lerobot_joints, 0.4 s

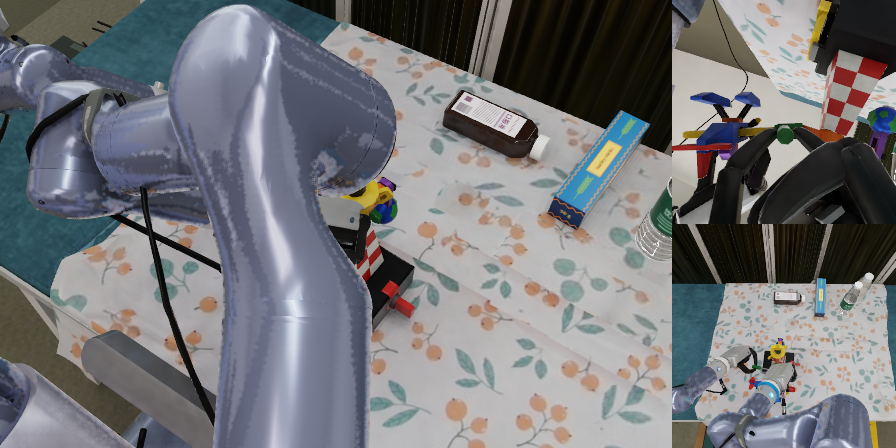R joints 128 -85 27 -86 88 89 -79, 293 -16 190, -34 6 -94, 93 -11 -35, 23, tips -36 73 128, -36 119 135, -33 84 80, -50 84 71, -68 90 65. L joints -79 -57 -1 -116 6 31 10, 367 84 156, -27 -85 -46, 93 -11 -34, 12, tips 45 73 127, 49 110 133, 39 83 79, 54 84 68, 70 91 59. Camera 9 -247 822, 48 32 -82, 55 -83 0
{"right_j1.pos": 127.9, "right_j2.pos": -84.6, "right_j3.pos": 27.3, "right_j4.pos": -86.3, "right_j5.pos": 87.9, "right_j6.pos": 89.1, "right_j7.pos": -79.5, "right_grip.pos": 24, "right_thumb_x.pos": -36.1, "right_thumb_y.pos": 72.8, "right_thumb_z.pos": 127.6, "right_index_x.pos": -36.2, "right_index_y.pos": 118.7, "right_index_z.pos": 134.7, "right_middle_x.pos": -33.2, "right_middle_y.pos": 83.8, "right_middle_z.pos": 79.5, "right_ring_x.pos": -49.7, "right_ring_y.pos": 84.2, "right_ring_z.pos": 71.3, "right_little_x.pos": -67.7, "right_little_y.pos": 89.7, "right_little_z.pos": 64.5, "left_j1.pos": -79.0, "left_j2.pos": -56.6, "left_j3.pos": -0.8, "left_j4.pos": -115.9, "left_j5.pos": 6.1, "left_j6.pos": 31.3, "left_j7.pos": 10.1, "left_grip.pos": 12, "left_thumb_x.pos": 45.1, "left_thumb_y.pos": 73.1, "left_thumb_z.pos": 127.2, "left_index_x.pos": 49.3, "left_index_y.pos": 110.2, "left_index_z.pos": 132.7, "left_middle_x.pos": 39.2, "left_middle_y.pos": 83.1, "left_middle_z.pos": 79.5, "left_ring_x.pos": 53.9, "left_ring_y.pos": 84.5, "left_ring_z.pos": 68.4, "left_little_x.pos": 69.9, "left_little_y.pos": 91.3, "left_little_z.pos": 58.9}

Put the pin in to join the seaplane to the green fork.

{"right_j1.pos": 127.6, "right_j2.pos": -84.8, "right_j3.pos": 27.2, "right_j4.pos": -85.8, "right_j5.pos": 87.7, "right_j6.pos": 88.8, "right_j7.pos": -79.9, "right_grip.pos": 0, "right_thumb_x.pos": -36.2, "right_thumb_y.pos": 72.3, "right_thumb_z.pos": 127.7, "right_index_x.pos": -36.1, "right_index_y.pos": 118.1, "right_index_z.pos": 134.5, "right_middle_x.pos": -33.2, "right_middle_y.pos": 83.8, "right_middle_z.pos": 79.5, "right_ring_x.pos": -49.8, "right_ring_y.pos": 84.2, "right_ring_z.pos": 71.3, "right_little_x.pos": -67.7, "right_little_y.pos": 89.7, "right_little_z.pos": 64.5, "left_j1.pos": -81.7, "left_j2.pos": -58.3, "left_j3.pos": -0.1, "left_j4.pos": -118.1, "left_j5.pos": 1.4, "left_j6.pos": 36.4, "left_j7.pos": 9.4, "left_grip.pos": 0, "left_thumb_x.pos": 45.2, "left_thumb_y.pos": 72.9, "left_thumb_z.pos": 127.2, "left_index_x.pos": 49.3, "left_index_y.pos": 110.2, "left_index_z.pos": 132.7, "left_middle_x.pos": 39.3, "left_middle_y.pos": 83.1, "left_middle_z.pos": 79.6, "left_ring_x.pos": 53.9, "left_ring_y.pos": 84.5, "left_ring_z.pos": 68.4, "left_little_x.pos": 69.9, "left_little_y.pos": 91.3, "left_little_z.pos": 59.0}
